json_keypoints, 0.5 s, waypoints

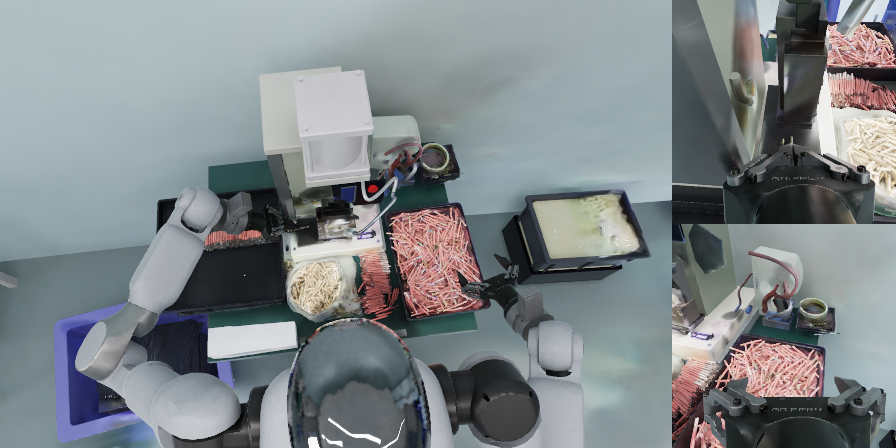R 308 -347 185, 80 20 -56, 26 -97 3, 102. L 477 81 120, 6 -72 -70, -100 -9 0, 3. Camera -6 12 1288, 38 -3 -92, -11 -99 -2
{"right": {"points": [211.8, -371.2, 252.4, 292.5, -288.4, 183.6, 324.1, -406.0, 186.8]}, "left": {"points": [469.7, 166.8, 203.2, 465.4, 79.9, 119.8, 488.8, 81.9, 119.7]}}

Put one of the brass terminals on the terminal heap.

{"left": {"points": [331.1, 141.2, 204.9, 348.7, 55.8, 121.7, 367.7, 62.1, 121.7]}}
